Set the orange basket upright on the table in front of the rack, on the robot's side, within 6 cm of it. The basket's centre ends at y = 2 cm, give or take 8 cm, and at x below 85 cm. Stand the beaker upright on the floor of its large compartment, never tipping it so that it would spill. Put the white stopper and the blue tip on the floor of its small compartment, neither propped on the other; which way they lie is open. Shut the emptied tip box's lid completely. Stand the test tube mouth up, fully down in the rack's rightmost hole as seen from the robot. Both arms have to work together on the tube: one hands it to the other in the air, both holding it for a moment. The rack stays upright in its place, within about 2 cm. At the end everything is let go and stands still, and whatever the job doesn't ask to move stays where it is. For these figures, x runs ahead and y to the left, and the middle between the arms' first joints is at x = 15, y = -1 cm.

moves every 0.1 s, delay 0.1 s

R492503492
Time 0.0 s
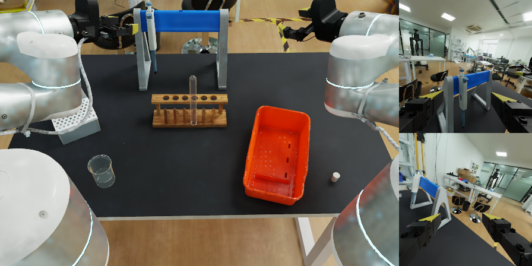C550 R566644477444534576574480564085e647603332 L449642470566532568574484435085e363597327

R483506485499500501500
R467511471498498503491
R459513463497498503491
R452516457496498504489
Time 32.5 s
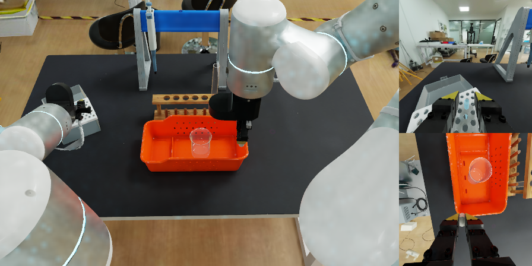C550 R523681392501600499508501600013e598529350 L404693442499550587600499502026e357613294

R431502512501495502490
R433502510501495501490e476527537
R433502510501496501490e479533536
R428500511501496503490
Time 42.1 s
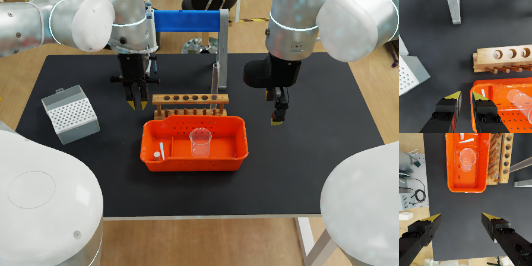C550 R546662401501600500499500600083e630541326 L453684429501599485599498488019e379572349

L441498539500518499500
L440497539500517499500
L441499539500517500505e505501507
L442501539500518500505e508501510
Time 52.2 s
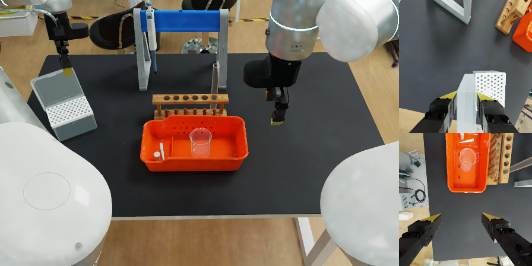C550 R546662401501600500499500600083e630541326 L397680460498597474542477412032e394568362

L511494479515501507500
L513494476515501507500
L514495476515502508500
L513497476515502508500
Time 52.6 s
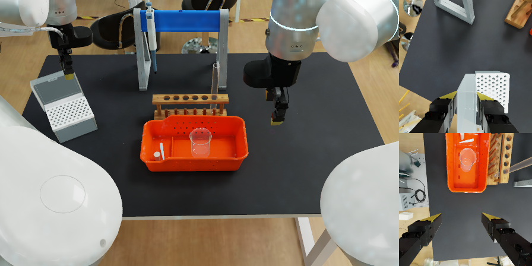C550 R546662401501600500499500600083e630541326 L399678456488599495544501410032e387557349

L513499477515502508500
L511501477514501508500
L509503476514501508500
L509505478515501509500
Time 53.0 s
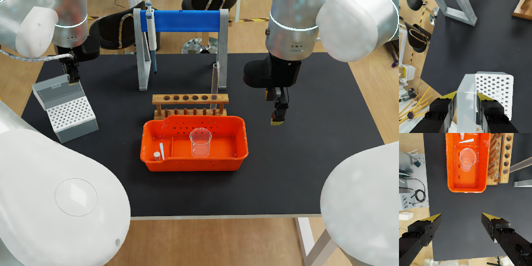C550 R546662401501600500499500600083e630541326 L403677449474594523541532415031e388545341

L508507478514501509500e531471507
L509508479514502509500e540472516
L509510480514502510500
L510510484510502509500
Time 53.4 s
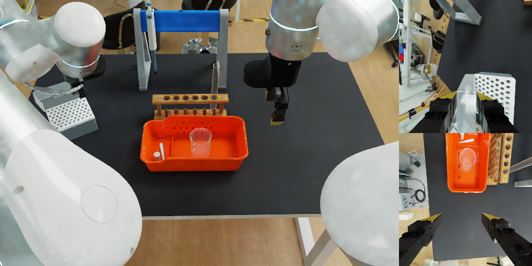C550 R546662401501600500499500600083e630541326 L405677443464583543538555425031e397535342

L513507491508503506500
L511503497504502503523e501501502
L507502499500502501523e492504497
L504499502501500499513
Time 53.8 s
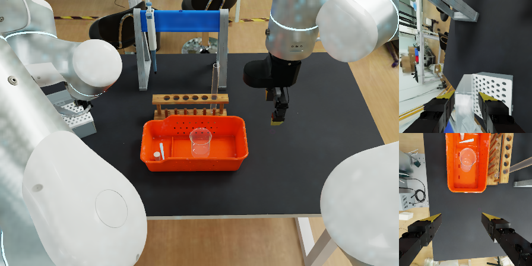C550 R546662401501600500499500600083e630541326 L407681438457573553530567432046e407532346

L500498502
L501504494
L502509487
L504514481e493504499
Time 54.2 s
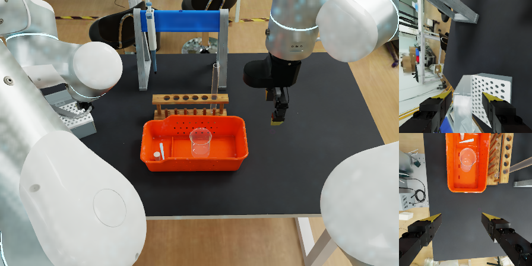C550 R546662401501600500499500600083e630541326 L408681437457573554531567433053e405532346

L505516480e493506500
L508517481
L508518483
L510521484
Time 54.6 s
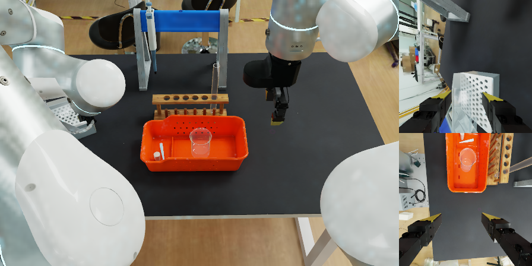C550 R546662401501600500499500600083e630541326 L409687430457573554531568433053e404534347

L509523485
L507521489
L505518492
L502514495
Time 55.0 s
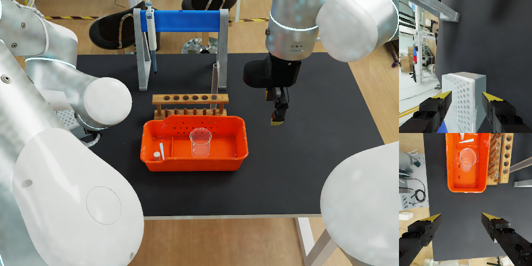C550 R546662401501600500499500600083e630541326 L412695425458573554531567433053e404538350

L501512496
L500507498
L500504499
L500500500
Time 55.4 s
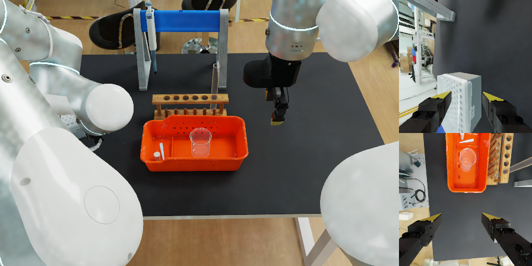C550 R546662401501600500499500600083e630541326 L413697424458573554531567433054e404539352

L500500500
L499497502
L499496502
L498496503
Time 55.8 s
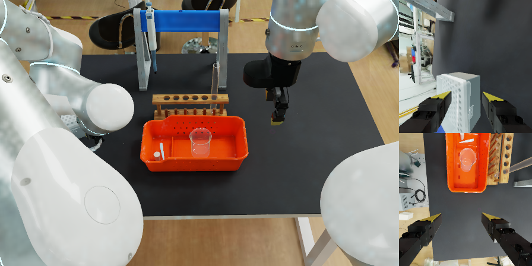C550 R546662401501600500499500600083e630541326 L413697424458573553531567432054e404539352

L499486502
L500475501
L504457496501500500513
L508445491501500500513
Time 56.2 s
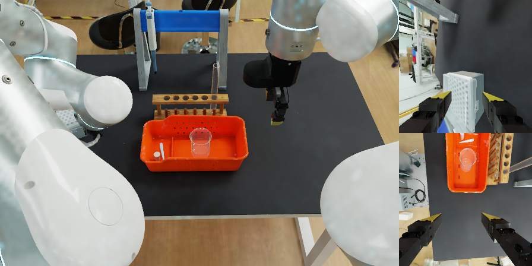C550 R546662401501600500499500600083e630541326 L413690423457574553530566432057e404534347

L511442489502500499520e492467447
L512444488502499499514e487474444
L510458490502499499512
L507470495502500499506
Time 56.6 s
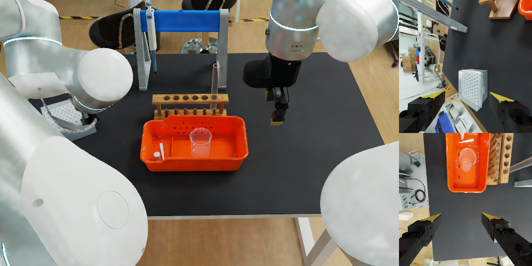C550 R546662401501600500499500600083e630541326 L417670418457573553531567432080e403523330

L503486497e491498482
L500494500e490503491
L501498501
L500498501
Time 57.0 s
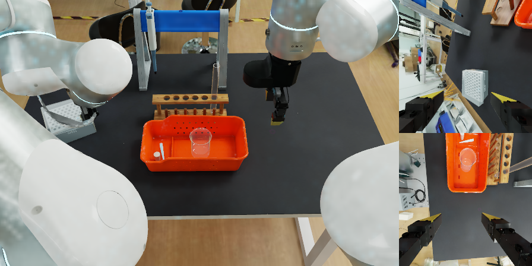C550 R546662401501600500499500600083e630541326 L418665417458573553531567433084e401521323

hold
hold
hold
hold
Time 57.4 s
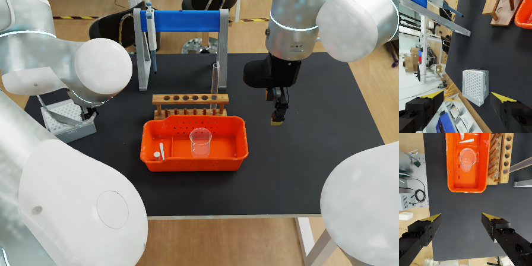C550 R546662401501600500499500600083e630541326 L418665417458573554531567433084e401521323

hold
hold
hold
hold
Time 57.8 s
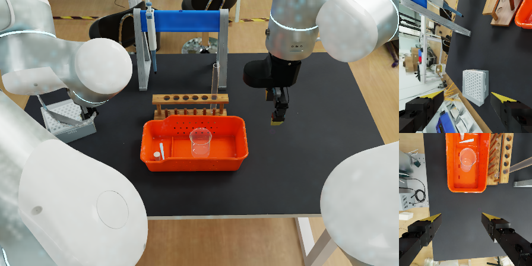C550 R546662401501600500499500600083e630541326 L418665417458573554531567433084e401521323

hold
hold
hold
hold
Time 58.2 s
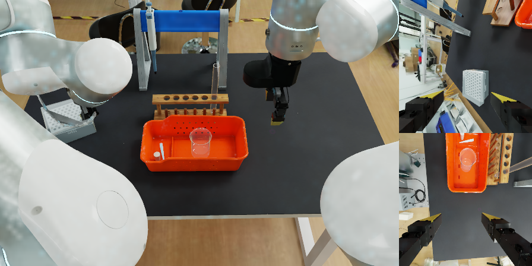C550 R546662401501600500499500600083e630541326 L418665417458573554531567433084e401521323

done
